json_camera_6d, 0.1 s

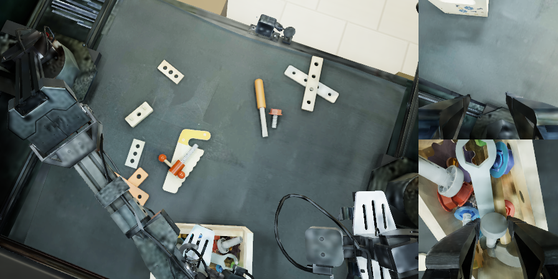R -33 261 682, 10 22 97, -38 91 -17, 30. L 242 169 548, -8 18 98, -3 -98 17, 47. Camera 779, 0 -18 -98
{"right": {"position": [-0.033, 0.261, 0.682], "rotation": [0.921, 0.348, -0.172, -0.376, 0.911, -0.171], "gripper": 0.030}, "left": {"position": [0.242, 0.169, 0.548], "rotation": [-0.996, 0.014, -0.086, -0.029, -0.984, 0.174], "gripper": 0.047}}

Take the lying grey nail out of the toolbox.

{"right": {"position": [-0.033, 0.254, 0.655], "rotation": [0.922, 0.348, -0.172, -0.376, 0.911, -0.172], "gripper": 0.018}, "left": {"position": [0.242, 0.169, 0.548], "rotation": [-0.996, 0.014, -0.085, -0.029, -0.984, 0.173], "gripper": 0.048}}
